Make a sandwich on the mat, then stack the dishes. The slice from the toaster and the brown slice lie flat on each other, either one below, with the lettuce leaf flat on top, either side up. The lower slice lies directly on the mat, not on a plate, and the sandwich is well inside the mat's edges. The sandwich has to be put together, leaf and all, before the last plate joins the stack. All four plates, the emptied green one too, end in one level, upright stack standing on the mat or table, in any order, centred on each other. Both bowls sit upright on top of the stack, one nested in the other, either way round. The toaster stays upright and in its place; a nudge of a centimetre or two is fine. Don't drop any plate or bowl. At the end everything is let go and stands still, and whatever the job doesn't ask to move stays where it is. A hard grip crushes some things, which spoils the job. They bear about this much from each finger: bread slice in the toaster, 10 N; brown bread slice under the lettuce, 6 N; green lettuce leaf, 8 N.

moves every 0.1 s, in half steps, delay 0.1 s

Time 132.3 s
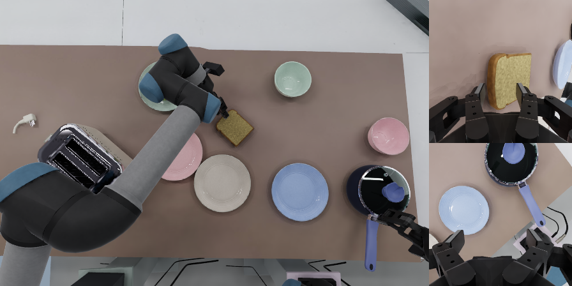C581 R602641220501600500571499430085 L507709308551571451552429452044

L496502502
L496502502
L496500500
hold
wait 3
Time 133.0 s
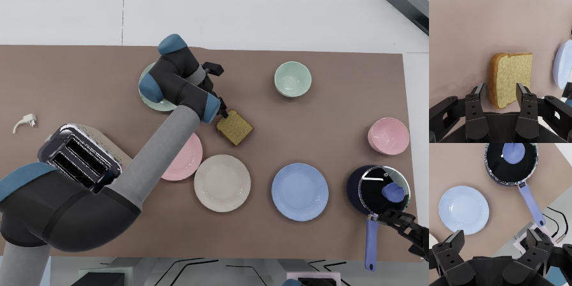C581 R602641220501600500571499430085 L507709308551571451552429452044

L494488504
L490478510
L477452519
L465432525
L455442519518506513478
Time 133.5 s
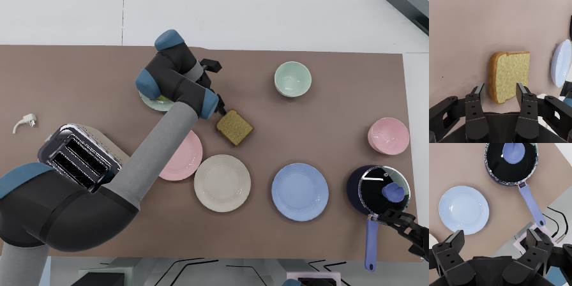C581 R602641220501600500571499430085 L504705310551571451552429452044

L452462509539510527478
L440484496563518544480
L428492488576522552495
L417498484586524559500
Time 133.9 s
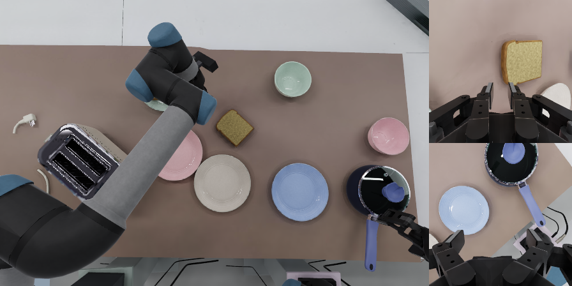C581 R602641220501600500571499430085 L494700311532589469558456432022

L415496483588524561500
L417494482586524559500
L421492484582524558500
L436494486567520548500
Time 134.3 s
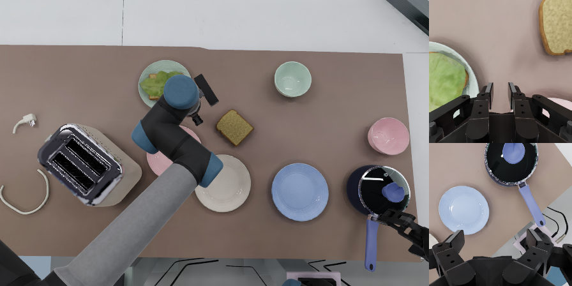C581 R602641220501600500571499430085 L478700308494598521551521416022

L450494488555516538500
L470496491537510525500
L480498493525506517500
L492496496512502508500
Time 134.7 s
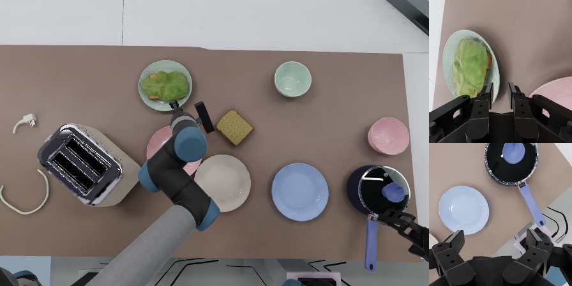C581 R602641220501600500571499430085 L468699306475581553534559426022

hold
hold
L504498498
L504498498
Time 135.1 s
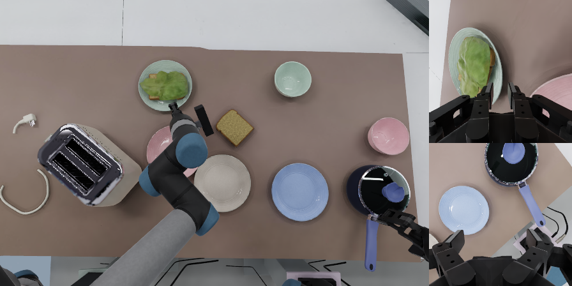C581 R602641220501600500571499430085 L468699306474579555533561428022

hold
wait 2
L496512508
L492524516
L487544528
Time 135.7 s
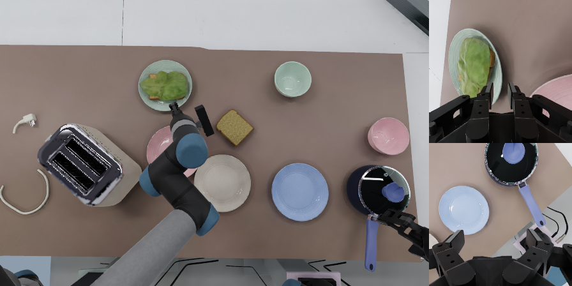C581 R602641220501600500571499430085 L467701307475579555532561428022

L483554537
L485552534
L487540528
L491528520
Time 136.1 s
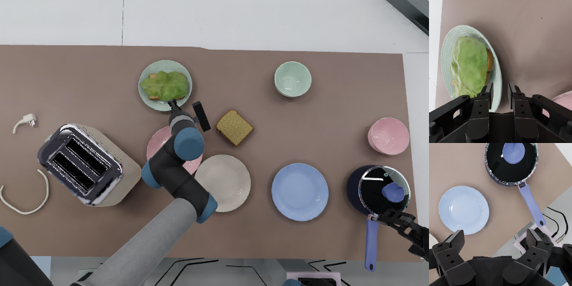C581 R602641220501600500571499430085 L465708312475579555532561428022

L491526518
L494518512
L496510508
L498504504498500500478
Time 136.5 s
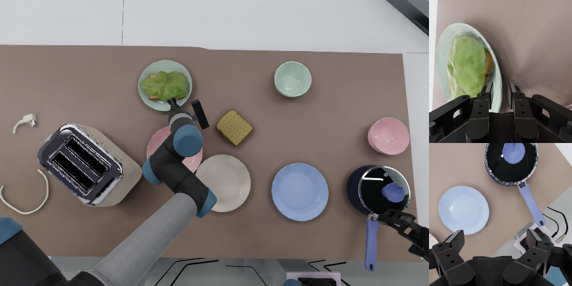C581 R602641220501600500571499430085 L464711314475579555532561428022

L498506504498500500478
L500504502500500500481
L500504500500500500494
L500502500500500500494
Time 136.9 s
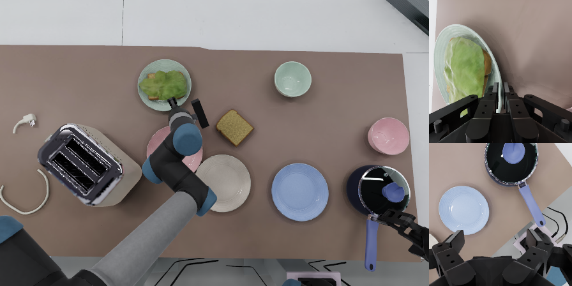C581 R602641220501600500571499430085 L464712315475580555532561427006

L500504498498500500494
hold
hold
hold
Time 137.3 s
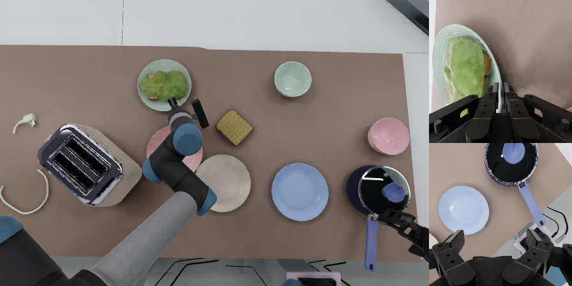C581 R602641220501600500571499430085 L464712315475580555532560427006

hold
L500488500
L500474500
L506452484500506500494
L513436468502510498494
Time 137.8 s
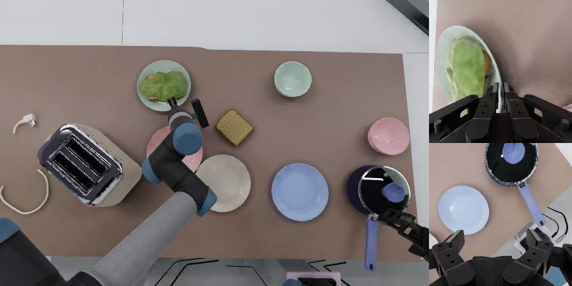C581 R602641220501600500571499430085 L464710314475580554532560427006

L526426435502520498494
L535426415502526498494
L545442395500530500494
L547460391500530500494
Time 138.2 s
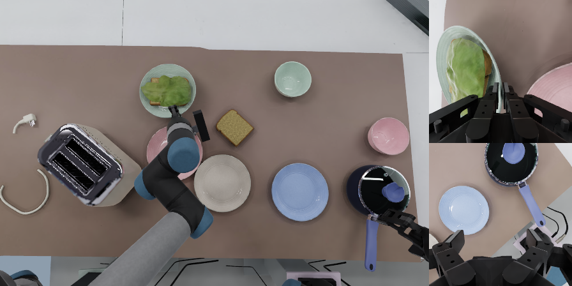C581 R602641220501600500571499430085 L468699302482580557523560423006

L549478384500530500494
L546486383502530498494
L548490382502528498494
L548492382500528498494
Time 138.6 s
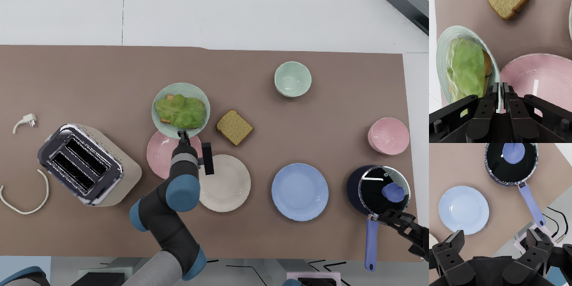C581 R602641220501600500571499430085 L477696281493580559508559420006

L548492382500528500494
L546492381500530498494
L546492383502530498494
L546492383500530498494
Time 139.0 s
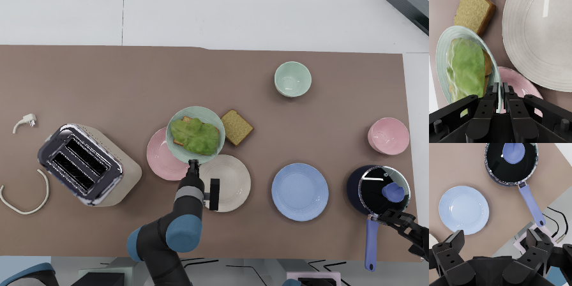C581 R602641220501600500571499430085 L485696260503581559494559419006

L548492382500528500494
L548492380500528500494
L545492389502528498494
L541492397502526498494
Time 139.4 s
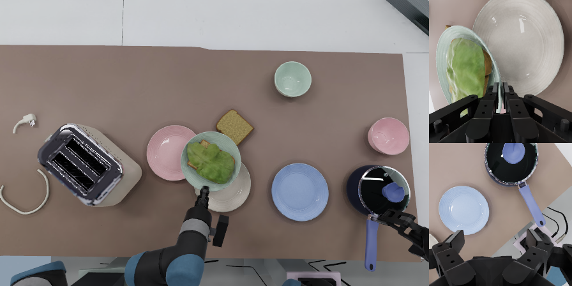C581 R602641220501600500571499430085 L494696236515581557478559422006

L530492425500518498494
L520492449500512498494
L507492478
L504494490
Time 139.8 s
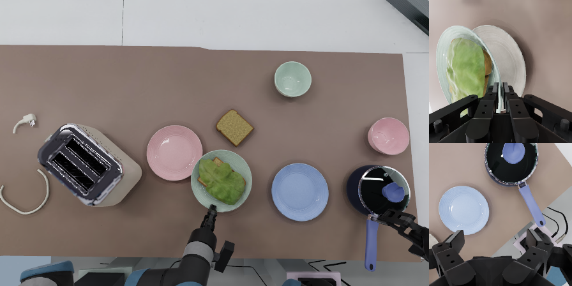C581 R602641220501600500571499430085 L498696226520581555471559424006

L500494500
L500494500
L500494500
L500494500
hold
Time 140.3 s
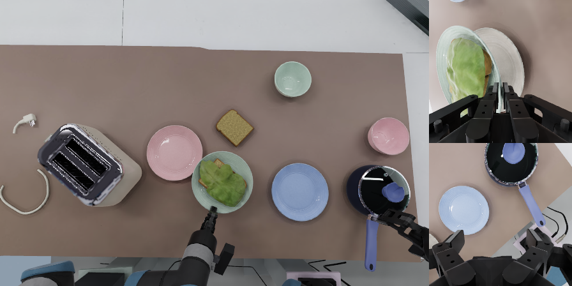C581 R602641220501600500571499430085 L499695225521581555471559424006

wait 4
L502508500502500502494
L502518498
L506536498504500504494
L508548496504500506494
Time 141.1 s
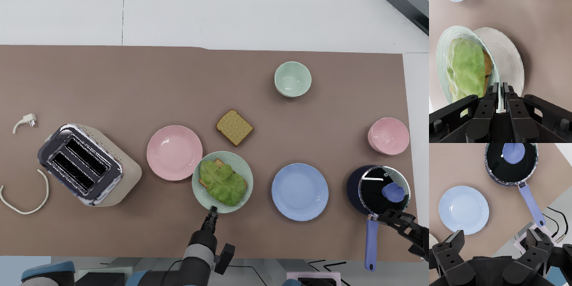C581 R602641220501600500571499430085 L499697225521580556471560425006

L506546498504500506494
L504534498
L502522500
L502520498
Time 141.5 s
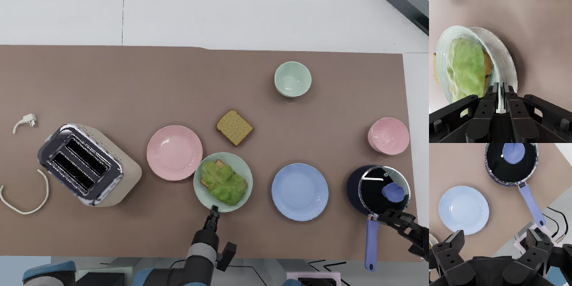C581 R602641220501600500571499430085 L500703225519580558469561427006

L500514498
L500508498
L500504500500500500520
L500504500500500502520
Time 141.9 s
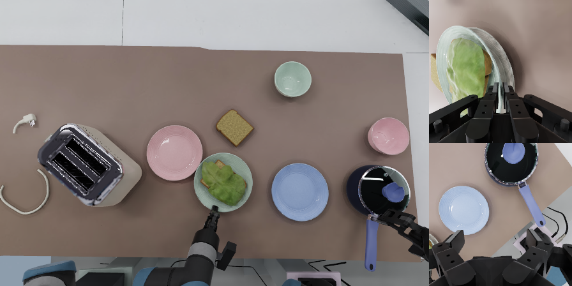C581 R602641220501600500571499430085 L500705225519579558469561427006

L500504500500500502520
L500504500500500502508
hold
hold
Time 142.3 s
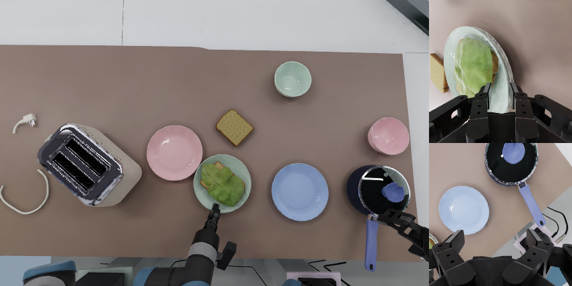C581 R602641220501600500571499430085 L500705225518580558469560427026

hold
hold
R490506504498506500483 L498494490
R478512509496510500483 L493488482
R453530517490524500484 L491478472
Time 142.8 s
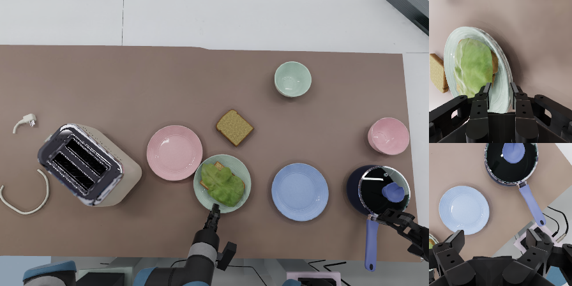C581 R601642220501600500570499428077 L500705224518580558469560427026

R435542524486532500500 L489472470
R407560535478546501500 L487462468
R391568541474552499500 L485456470
R377574546472560499500 L489468482500506502488
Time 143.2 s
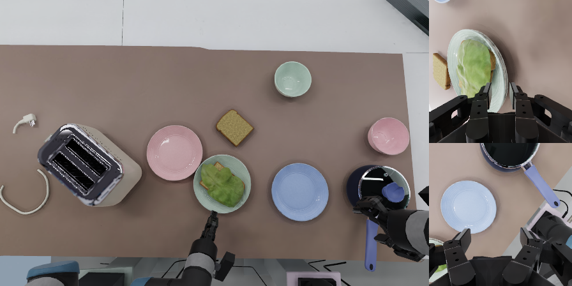C581 R585652226499599487548489413068 L497699218518580558469560427026

R375574546474560499500 L492482494500514504488
R373574546474562501500 L494496504500534514490
R373574548474560501500 L494496506499550522500
R373572550472562501500 L494498514499574532500
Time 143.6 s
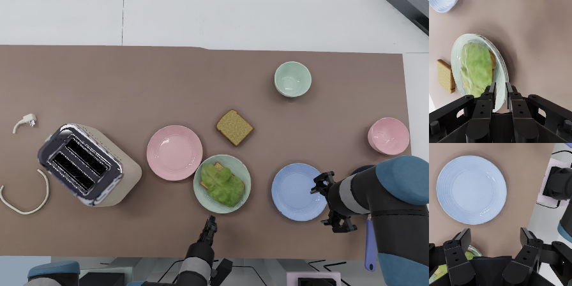C581 R566664233493596474517475405068 L497697217521581555456558432014

R373572550472560499500 L493500520499588536500
R373574550472560499500 L493502528499602542500
R371574548474560499500 L493502530497604544500
R373574548474560501500 L493504532497606544500
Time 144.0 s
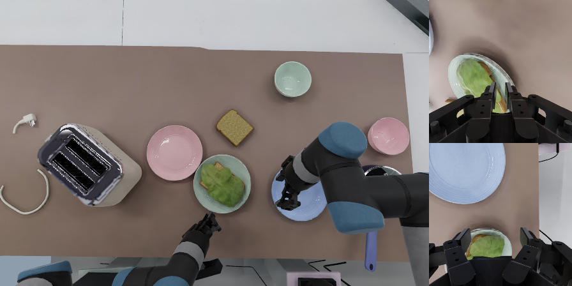C581 R543677241480590462480458411068 L496697221528587540415542469014

R373572548474560501500 L493504532497606544500
R391562543478552501500 L493506530499602542500
R407552537482544501500 L493504530499598542500
R437534526488530500500 L493504524499582534500
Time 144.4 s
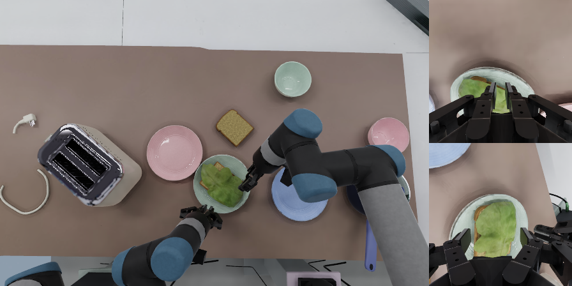C581 R522690249466584458451446431068 L494698226522595521406515531014

R455524517490520500500 L495502522499570528500
R478510509496508500500 L496502514499546518500
R490504504 L496502510498530512500
R498500502 L498502504500512506500
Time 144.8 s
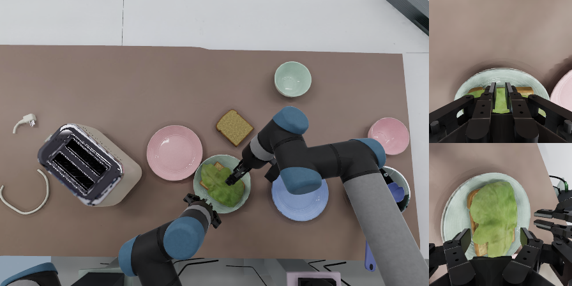C581 R515694252461582458444442441068 L494698230513598513426501567014

hold
hold
hold
hold
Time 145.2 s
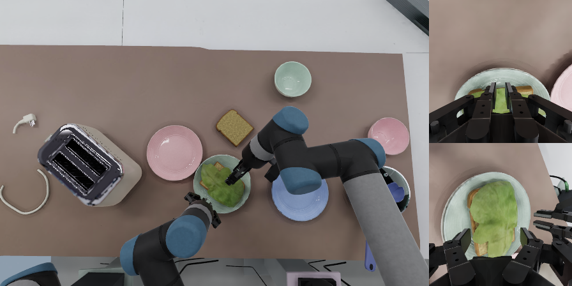C581 R514694252461582458444442440068 L493699230512598513427500569014

R496514500 L502512502
R492528500500496500500 L504526504500496500500
R490544498 L508540506
R490552496500494500500 L508548506498494500500
R490546492500496500500 L508542508498494500500
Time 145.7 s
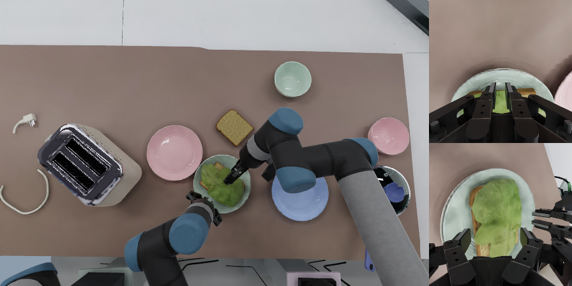C581 R513699252461582458445443439068 L495703231512598513426500567014

R486536490500494498500 L510532510500494500500
R488522486 L510516512
R490518486 L510512512
R492512486 L510508512
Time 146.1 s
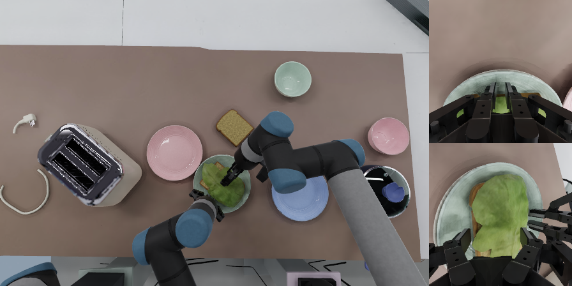C581 R511705251463582457447443437068 L496709233511599513424500565014

R492510486 L510508512
R494506490 L506504508
R498502494 L504500504
hold
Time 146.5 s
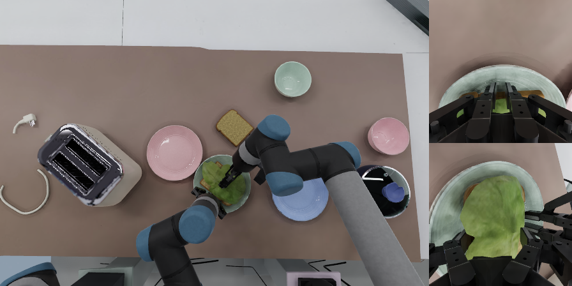C581 R510706250463582457447443437068 L498710234511599513424500565014

hold
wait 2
R500488496 L500488502
R498478496 L502478502
R498462498 L502462502
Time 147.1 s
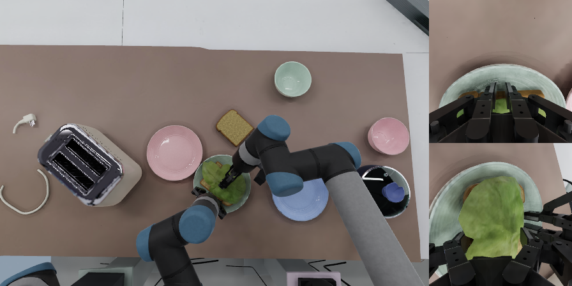C581 R510705249463582457446443438068 L498709234511599513424500565014

R498456500 L502454502
R500456502 L502454502
R500462502 L502460502
R500476502 L502476500
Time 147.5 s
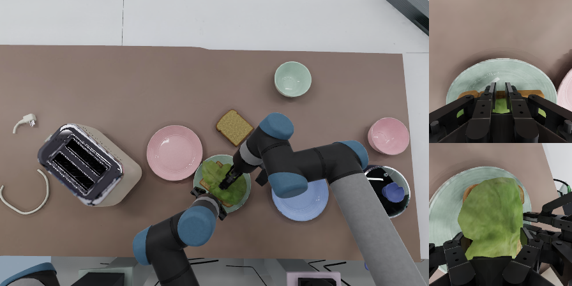C581 R509698249463582456446443438068 L498702234511599513424500565014

R500488502 L502486500
R500496502 L502494502
R500496502 L502494502
L502494502
L502496500
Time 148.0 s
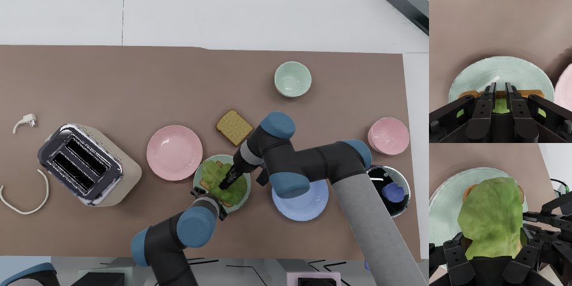C581 R509697249463582457446443438068 L498701234511599513424500565014

hold
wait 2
R502500514 L502498514
R505500526 L507498526
R512502554 L512500554
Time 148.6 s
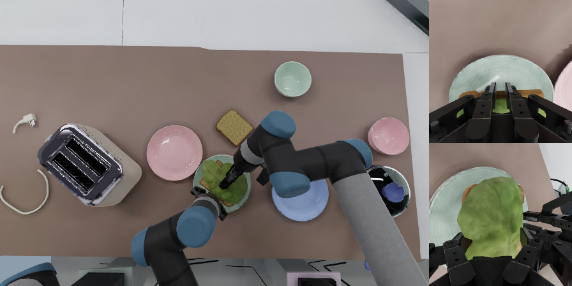C581 R510696250463582457446443438068 L498700236511598513424500565014

R516504570 L516502570
R519504583 L519504583
R519506583 L519504583
R519506583 L517506586
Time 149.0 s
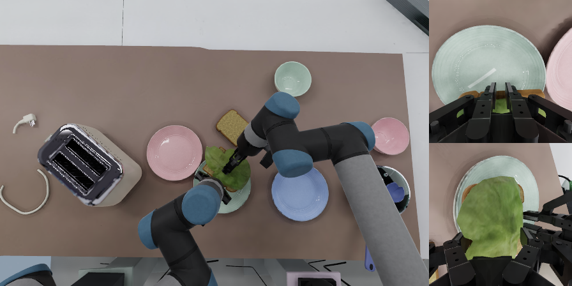C581 R512696263463582457446443437068 L501699248512598514424500565014

R519508583 L517506586
R519506583 L517506586
R519508583 L519506583
R521508583 L519506585
